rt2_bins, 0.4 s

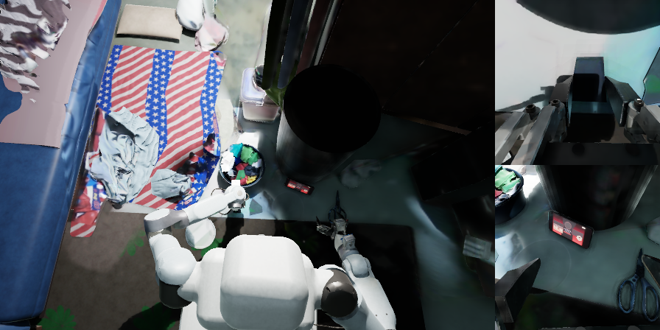R 293 -340 219, 78 20 -59, 26 -97 0, 101. L 336 90 17, -1 -1 -100, 6 -100 1, 34. Camera 58 36 1570, 32 1 -95, 6 -100 1

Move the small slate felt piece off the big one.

0 128 128 128 128 128 128 0 128 128 127 128 128 127 198
